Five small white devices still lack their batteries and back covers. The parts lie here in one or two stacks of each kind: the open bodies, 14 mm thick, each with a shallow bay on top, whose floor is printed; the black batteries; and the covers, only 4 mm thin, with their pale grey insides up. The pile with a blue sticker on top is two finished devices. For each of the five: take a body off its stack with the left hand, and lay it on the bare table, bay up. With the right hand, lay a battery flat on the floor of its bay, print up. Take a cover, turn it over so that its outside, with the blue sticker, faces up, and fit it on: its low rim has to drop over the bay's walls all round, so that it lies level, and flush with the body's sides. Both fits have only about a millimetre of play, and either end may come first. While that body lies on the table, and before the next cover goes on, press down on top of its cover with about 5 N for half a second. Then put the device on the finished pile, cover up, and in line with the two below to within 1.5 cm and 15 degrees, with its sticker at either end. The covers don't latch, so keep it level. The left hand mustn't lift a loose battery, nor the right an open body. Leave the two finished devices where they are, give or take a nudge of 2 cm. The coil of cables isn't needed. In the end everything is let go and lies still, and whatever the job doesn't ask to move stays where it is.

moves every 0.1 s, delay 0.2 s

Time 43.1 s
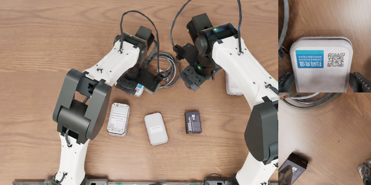C571 R545698331500600498575501566079 L491719336497600496458495410064

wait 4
L499500498499500500500
L498499496497500501500
L497499494497500501500
L497499494497500502500
L497498494497500502500
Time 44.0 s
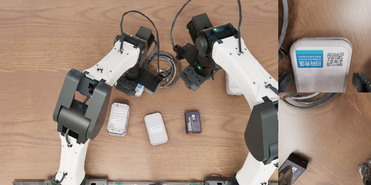C571 R545698331500600498575501566079 L491719335496600494458493410067

L496497494497500502500
L497498496
L498498498
L499498499
L498498499
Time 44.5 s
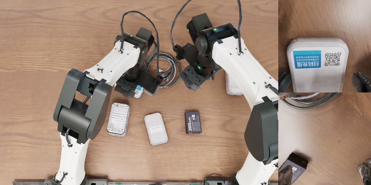C571 R545698331500600498575501566079 L490719334495600492458491410067

L498498499
L499498500
L499498501
hold
hold
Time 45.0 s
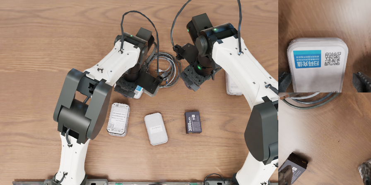C571 R545698331500600498575501566079 L490719333495599491458490410067

hold
hold
L500492503502500499511
L502484505505500498511
L503475507507500496506
L503466508510500495500
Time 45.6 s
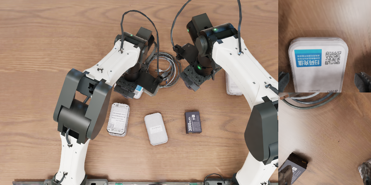C571 R545698331500600498575501566079 L490719333495599491458490410077

L502470510512500494500
L500480510512500494500
L496497505510501495500
L492508500507501497500
L491506497504501498460
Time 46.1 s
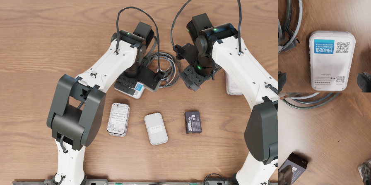C571 R545698331500600498575501566079 L492713337501600503457503410077

L492500498502500499460
L493497500502500499473
L494498500502500499492
L493502499500499500500
L492507497499499501500
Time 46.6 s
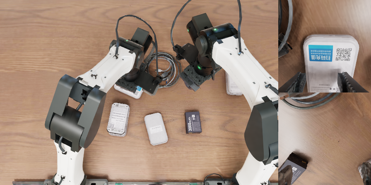C571 R545698331500600498575501566079 L491717336501600504456504410031

L492513495497499501500
L491521494495499502500
L491520494495499502500
L492515495497499502500
L492514495497499502500
L492514495497499502500
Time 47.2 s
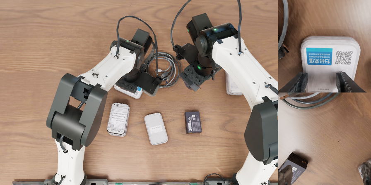C571 R545698331500600498575501566079 L491719336500600502455502410031

L492514495497499502500
L492514495497499501500
L492514495497499501500
L492514495497499502500
L492514495497499502500
L492514495497499502500
L492514495497499502500
L492514495497499502500
L492514495497499502500
L492514495497499501500
L492514495497499501500
L493500499501499500500
L495486502504499498500
L496479504506499497500
L496471505508499496500
L491466502507491496500
L486466497505483496500
L478473492503471496500
L473481486501462496500
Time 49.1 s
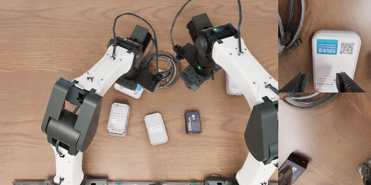C571 R545698331500600498575501566079 L491711338503600509459510409031

L471485484499456496540
L470486483499453496540
L471486484500451495529
L471486483500451495510
L471486483500451495505
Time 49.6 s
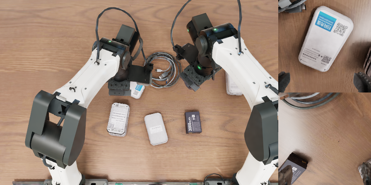C571 R545698331500600498575501566079 L482705332503599510506510401075

L471486483500451495500
L471487483500451495500
L471487483500451495500
L471488482500451495500
L472489482500451495500
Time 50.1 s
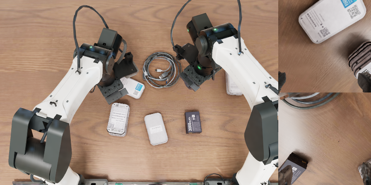C571 R545698331500600498575501566079 L472701327502599511560507420079

R482501502502497501500 L472489482500451495500
R465501503503494502500 L472490482500451495500
R444502504504490503500 L473490481500451495500
R431503507506488505500 L473490481501451495500
R425503509507487506500 L474490481501453495500
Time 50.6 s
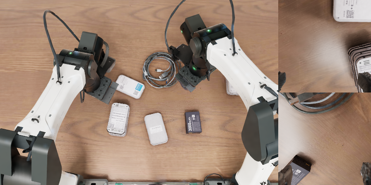C571 R537699331500600499570500571079 L462697321501599511594503466079

R424503508506487506500 L474491482501454495500
R424503508505487507500 L477493483500458496500
R424504507505487508500 L480495484500462496500
R427506506504488508500 L487497488500474497500
R430507505504488508500 L492499490500484498500
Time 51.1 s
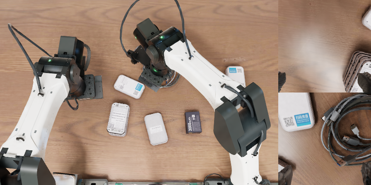C571 R506700335494600508554497584079 L453693317500599512598498517079

R451517503502492506500 L495500492500491499500
R471527500501495504500 L496501493501494499500
R489528498498498502500 L496501493501495500500
R498528494495499499500 L496501492500496500500
R502524493494499498500 L497500495500497500500
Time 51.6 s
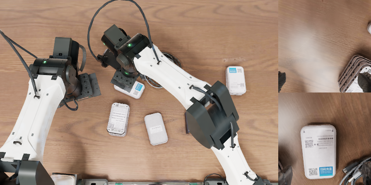C571 R487706338486598513545495589079 L452693315500599511596497529079

R501520493495499499500 L497500498
R500514494496499500500 L498501498
R499510494497499500500 L499500499
R499509495
R499509495
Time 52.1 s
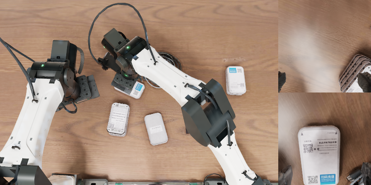C571 R488710337488599510545497589079 L451693314500599511595497531079

R500509495
R500508496
R500508496
R500506497
R500503498
hold
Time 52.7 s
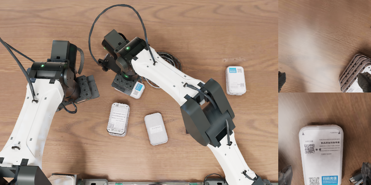C571 R488712336488599508545498589079 L451693314500599511595497531079

hold
hold
R500509499499499499500
R500518497498499497500
R502523496497499496500
R503522496496499496500
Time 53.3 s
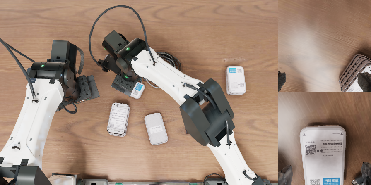C571 R488715336488599507545499590079 L451693314500599511595497531079

R502514497498499497500
R500506498
hold
hold
hold
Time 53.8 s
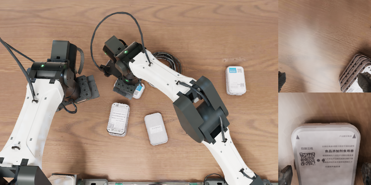C571 R489721335492600503544501590079 L451693314500599511595497531079

hold
R499499500500500500474
R499499500500500500474
R499499500500500500488
R500499500500500500494
R500499501500500500494
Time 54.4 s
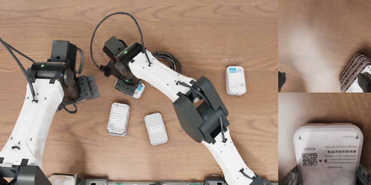C571 R489721335492600503544501590060 L451693314500599511595497531079

R500499500500500500494
R498490502502500501504
R497481504504500503500
R495470505505500505500
R494459507507500506500
R514455505507507506500
R534451503506514505500
R558453501505522504500
R574460506505530504500
R584468505504534502500 L515501496501506500500
R585473502503534501500 L530500492502513500500
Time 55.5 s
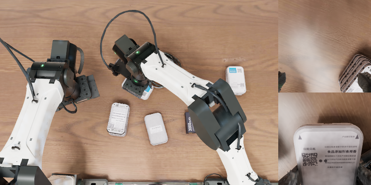C571 R503713332491599505557501582060 L451692314500599512595496531079

R583474500503534501500 L551501485503522499500
R582475500504533501500 L563502479503528499500
R583475500504533501500 L564508476503529499500
R583476500504533500500 L561512477502528499500
R583477498504533500500 L540523481501519500500
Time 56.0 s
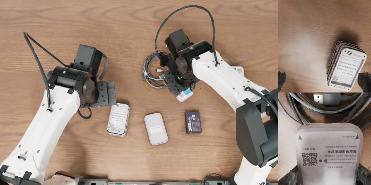C571 R537708330495600505586502551060 L471691311505599516600495502079

R584479495503532499500 L522533486499511500500
R583480493502531499500 L505537487494505503500
R581481492501530499500 L500534487491503505500
R562492498502523499500 L500528488491502505500
R543501505503516498500 L500523489493502504500
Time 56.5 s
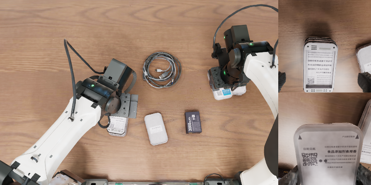C571 R571703329497600506599502511060 L481698308508598516599494487079

R522506508503509498500 L500517490495502502500
R511510508501505499500 L500515491496502502500
R507509504500504499500 L500513491497502502500
R507505502500504499500 L500513491497502502500
R507500501501504499500 L500513491497502502500
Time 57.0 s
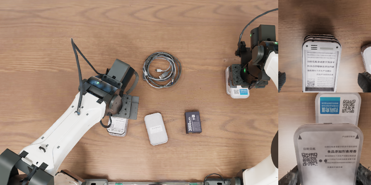C571 R580706330498600506600502500060 L481700307506599513599496487079

R507500501501504499500 L500513491497502502500
R507499500501504499500 L500510493497501501500
R507499500501504499500 L500506496
R507499500501504499500 L500503498
R506499500501504499500
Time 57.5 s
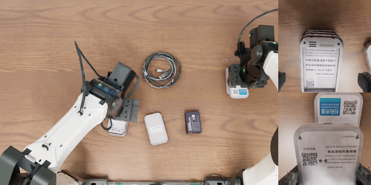C571 R580707331498600507600502500060 L481703305505599510599497486079

R505499500501503499500
R504499499
R503499499
R502498500
R501497501
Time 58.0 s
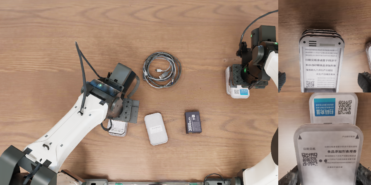C571 R582707331499600507600501497060 L481704305505599510599497486079

R500497501
R500497501
R500497501
R500497501
R500498501
R500498501
R500498501
R503502508500499500500
R506506516499498501500
R506511522
R504518525
R500519517498497501500
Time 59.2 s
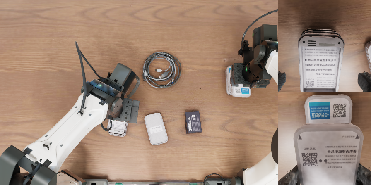C571 R584707334500600508600501496060 L481704305505599510599496486079

R499516513
R499510509
R498507508
R498506507
R498506507
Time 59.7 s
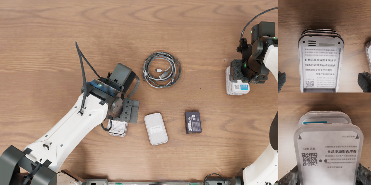C571 R584711337500600507600501496060 L481704305505599510599496486079

R498506507
R498506507
R498505504
R498503502
R499501502
hold
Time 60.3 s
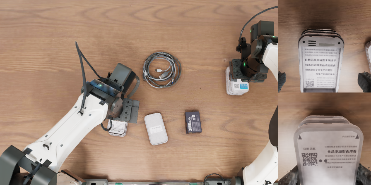C571 R584713338499600506600501498060 L481704305505599510599496486079

hold
hold
hold
R499502499
R499503499
R499503498
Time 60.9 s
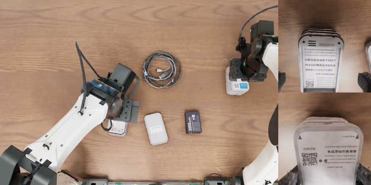C571 R584713339499600506600501498060 L481704305505599510599496486079

R499503497
R499503496498501500525
R499503496498501500525
R499503496498501500514
R500503496
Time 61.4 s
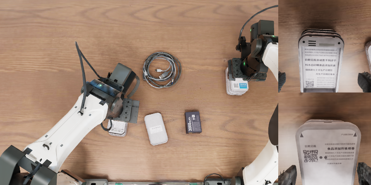C571 R584713339500600507600501498083 L481704305505599510599496486079

R500503496
R500502497
R500494499501501500500
R501486501504500500500
R501476503507500499500
R500467504510500499500
R489462494510500500479
R479462482509500501479
R461474464507499502490
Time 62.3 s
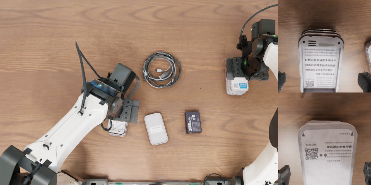C571 R584708340500599512600500498073 L481704305505599510599496486079

R448484454506499504500
R443489448505499505500
R443490451507501505500
R444490451507502506500
R445491450507503506500
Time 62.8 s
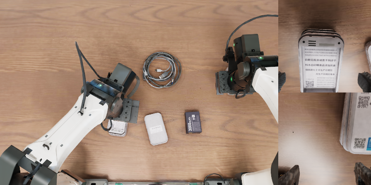C571 R564702322497598517600502504063 L481704305505599510599496486079

R450494453507504505500
R454498456506505505500
R472511471505507503500
R488523484504508502500
R502526492500508498500
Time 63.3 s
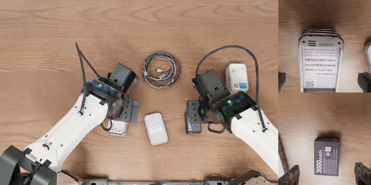C571 R540701303489597523599510509063 L481704305505599510599496486079

R508523492496505495500
R507517496496503495500
R506512497498501496500
R505507498500501497500
R504504499
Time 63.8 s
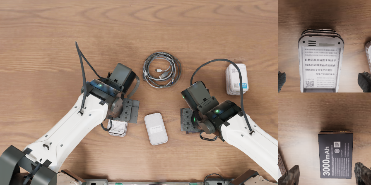C571 R541709300492598519600507503063 L481704305505599510599496486079

R504503499
R504503499
R504503499
R503502499
hold
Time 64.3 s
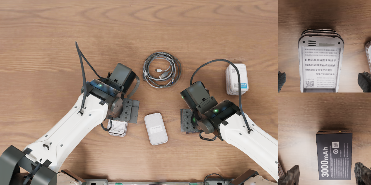C571 R541710300494598519600506502063 L481704305505599510599496486079

hold
hold
hold
hold
hold
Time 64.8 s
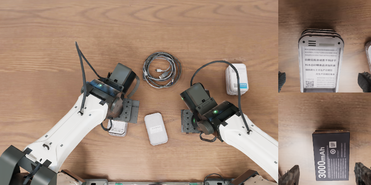C571 R542711300495598520600505502063 L481704305505599510599496486079

R501505498498498498500 L500508497497502502500
R502512496495496496500 L500517495493503505500
R503516495494496495500 L499522493491503506500
R504518494493497495500 L498523493491503506500
R503513495494497496500 L498514496494502504500
R503510496495498497500 L498510497496502503500
R502507497497498498500 L499506498497501502500
R501505498497498498500 L499504499
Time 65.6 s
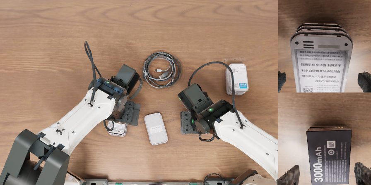C571 R543715298499599514600501503063 L480710303500600501599500485079

R501505498498498498500 L499504499
R501504498498498499500 L499503499
R501504498498498499500 L500503499
R501504498498498499500 L500502500
R501504498
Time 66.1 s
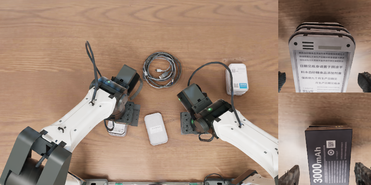C571 R543715298499599513600500504063 L480711303499600499599501485079

R501503499
L501499501
L501498502
L501498501
L501498502
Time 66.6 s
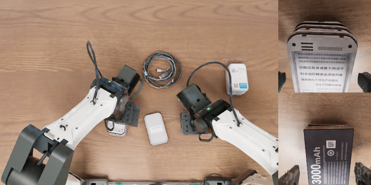C571 R543716298500599512600499506063 L480712302499600499599501484079

L502499502
R499500499500500500477 L501499502501500499472
R499500499500500500477 L501499502501500500472
R500500500500500500489 L500499501500500500487
R500500500500501500493 L500499501500500500492
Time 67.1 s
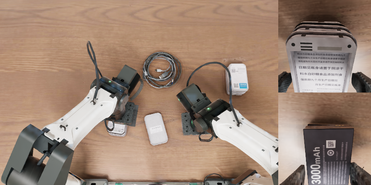C571 R543716298500599512600499506047 L480712302499600499599501484060

R500500500500501500493 L501499501501500500492
R500500500500501500494 L500500501500500500492
R498493503502501502504 L501493502503500498490
R497487505505500504490 L502487504505500497490
R495479507508500506490 L503479505508500495490
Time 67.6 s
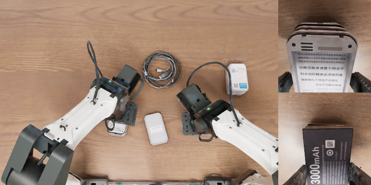C571 R543716298500599512600499506047 L481712303499600499599501483060

R493472509511500508504 L504472507511500494490
R494472507507492504500 L504473511509509495490
R497475504501483499500 L503477514506517498490
R497479503497471494490 L503487518503529501490
R494479509497462494490 L503497521503537503490
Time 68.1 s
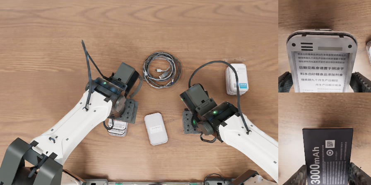C571 R543711298498599516599501511047 L482704306504600508597498477060

R494484509495456494504 L501505523501542505490
R495488507493453494500 L500508522500544506490
R494489506493454497500 L500506525501546505490
R494489506493456498490 L500505525501547505490
R494489506494463500490 L500506524501547505490
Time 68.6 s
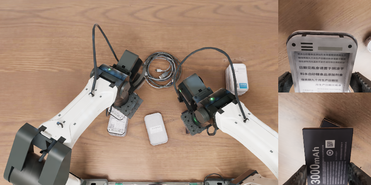C571 R543707299502600504582496557047 L485704315503600508575503433060

R494490506496470501504 L500506524501547505490
R495491506498480502500 L499507524501547505490
R495492505500488503500 L499506525501547504490
R495492505500494503490 L498507525500547504490
R496492505500497503490 L498507524500547504490
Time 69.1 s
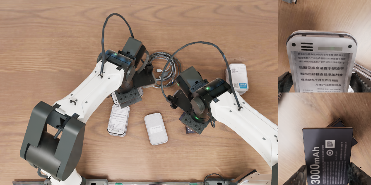C571 R542706299504600498558500581047 L487707326503600507525507403060

R496492505501498503504 L499510523499546504490
R496492505 L499512521499544504490
R496494504 L497521516499534503490
R497495502500500501490 L495529510499525502490
R499497501 L493529503497514502490
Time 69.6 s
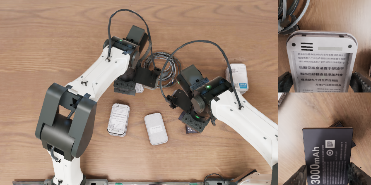C571 R542705300502600498556500583047 L489711335502600505471505405060

R500499501500501500504 L492527497495507503490
L491521494495503503490
L491516495496501502490
R500501499500500500490 L492512496497500501490
L492511496497499501490
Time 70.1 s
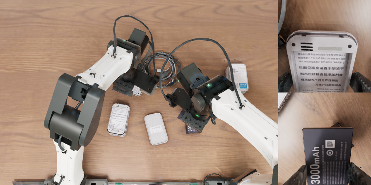C571 R541704300501600498556501583047 L489719336500600502458502409060

R500501499500500500504 L492510496497499501490
L493509496
L493507497498499501517
R501501499500500500490 L493507497498498501517
L493507497498498501511
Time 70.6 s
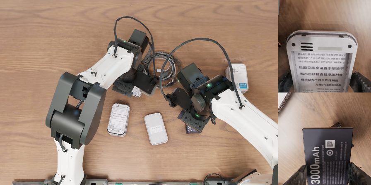C571 R541704300501600498556501583047 L489720336499600501458501409064

R501501498500500500504 L493507497
L495506496
R501501498 L497504496
R501501498499500500490 L500494500502500499500
L502485504504500498500
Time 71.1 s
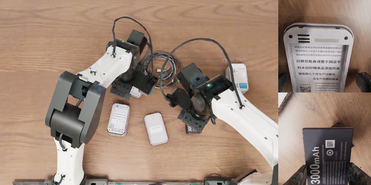C571 R541704300501600498556501583047 L487722335499600500459499409075

R500500499500500500504 L503475507507500497500
L504465509510500495500
L500455508512493490500
R500499500500500500490 L496451506512486485500
L491455501511477477500
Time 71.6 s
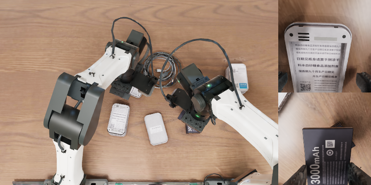C571 R541704300501600498556501583047 L487717336501600505459505409075

R500499500500500500504 L491462498510472471500
L491465493508470467500
L492465492507469464500
R500499501501500500490 L493463491507471461500
L493462490507472459500
